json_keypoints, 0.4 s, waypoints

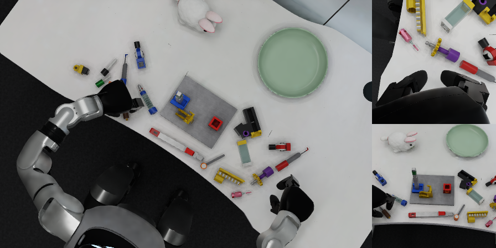R 288 -282 69, 1 34 -94, 100 -2 0, 20, tips -10 62 133, -10 90 131, -47 33 64. L 275 191 35, -13 -12 -98, 69 -73 0, 24, tips 5 66 124, 7 97 131, 44 39 55. Camera 242 -26 1392, 6 4 -100, 50 -87 0
{"right": {"points": [286.6, -322.6, 181.7, 268.0, -281.6, 68.7, 307.7, -282.3, 68.9], "thumb": [-9.6, 61.6, 132.8], "index": [-10.4, 89.9, 131.1], "middle": [-46.7, 32.7, 64.2]}, "left": {"points": [290.0, 205.6, 153.5, 289.9, 175.0, 35.4, 259.6, 207.0, 35.4], "thumb": [5.2, 65.6, 123.8], "index": [7.3, 96.8, 130.6], "middle": [44.0, 38.6, 54.9]}}

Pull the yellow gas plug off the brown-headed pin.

{"right": {"points": [286.7, -322.8, 181.7, 268.8, -281.8, 68.7, 307.2, -282.5, 68.9], "thumb": [-9.7, 60.9, 133.0]}, "left": {"points": [286.2, 202.4, 124.7, 285.3, 172.3, 6.6, 255.6, 203.4, 6.7], "index": [7.1, 95.9, 130.3]}}
